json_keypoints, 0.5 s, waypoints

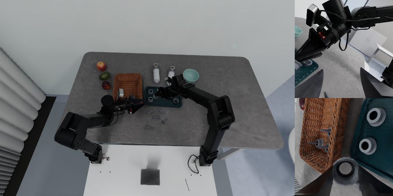R 370 -38 114, 21 74 -64, 20 -67 -71, 31. L 264 57 199, 24 -97 -1, -84 -21 51, 47. Camera -185 22 953, 54 0 -84, 2 -100 1
{"right": {"points": [345.5, -126.7, 191.3, 365.2, -20.8, 132.6, 375.5, -55.3, 96.2]}, "left": {"points": [235.7, 173.5, 200.0, 236.2, 49.9, 216.2, 292.4, 63.9, 182.1]}}

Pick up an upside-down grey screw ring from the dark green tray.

{"right": {"points": [295.7, -130.5, 208.3, 309.2, -12.7, 187.6, 302.5, -16.9, 169.2]}, "left": {"points": [235.8, 173.4, 200.2, 235.8, 49.7, 216.8, 293.0, 64.0, 182.1]}}
